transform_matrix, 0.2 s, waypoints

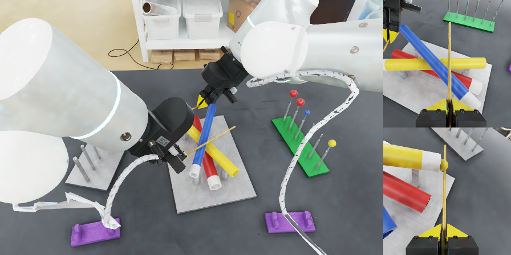R 737 -14 59, -6 56 -83, 80 52 29, 3. L 510 43 124, 28 -41 -87, -83 -56 0, 4. Camera 183 23 592, 66 -1 -75, -2 -100 -1
right matrix: -0.596 0.801 -0.056 0.737 0.648 0.521 0.555 -0.014 0.474 0.295 -0.830 0.059; gripper: 0.003
left matrix: 0.487 -0.829 0.277 0.510 -0.722 -0.560 -0.406 0.043 0.492 -0.002 -0.871 0.124; gripper: 0.004

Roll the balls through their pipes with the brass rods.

right matrix: -0.595 0.802 -0.056 0.737 0.649 0.521 0.555 -0.014 0.474 0.294 -0.830 0.059; gripper: 0.000
left matrix: 0.476 -0.837 0.270 0.477 -0.731 -0.547 -0.408 0.020 0.489 -0.003 -0.872 0.122; gripper: 0.000
